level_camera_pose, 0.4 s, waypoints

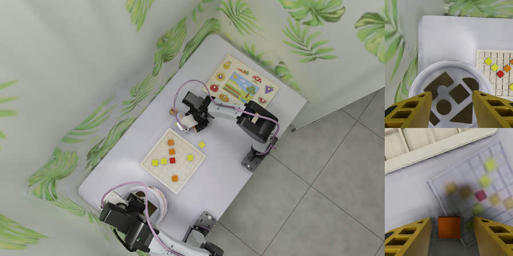R 1 1333 264, -30 93 -19, -56 -2 83, 47. L -235 1059 -85, -36 90 25, 57 0 82, 48. Camera 1352, 0 98 18, 100 0 0
R500833316470593481444498583047 L441765229464590525557500582048

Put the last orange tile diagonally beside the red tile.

R502834316472594480443500582047 L441764229465590525557500582048
